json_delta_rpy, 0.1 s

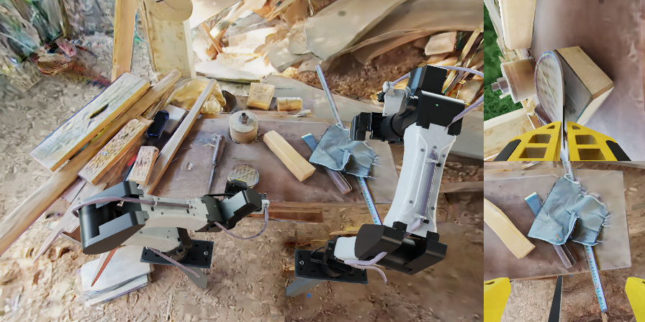R 277 -282 305, 46 -2 -89, -2 -100 2, 94. L 209 62 64, 82 -13 -56, -55 13 -82, 3. Camera -179 33 893, 50 3 -86, 9 -100 2

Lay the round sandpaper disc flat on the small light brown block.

{"left": {"position": {"x": 0.0, "y": -0.1, "z": 0.3}, "rotation": {"roll": -0.2, "pitch": -0.1, "yaw": -0.1}, "grip": 0.00}}
